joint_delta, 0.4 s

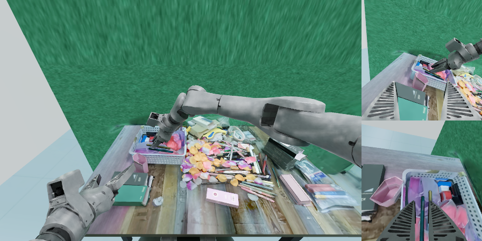R joints 2 -13 -84 -75 36 -46 29, 465 179 114, 26 50 -82, 96 -13 23, 32. L joints 142 -16 -9 -167 -17 31 -11, 207 256 214, 92 -1 -39, 12 -95 30, 119. Base. Camera -117 25 639, 84 1 -54, 1 -100 0

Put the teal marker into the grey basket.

R534402581296597288446502 B500500500
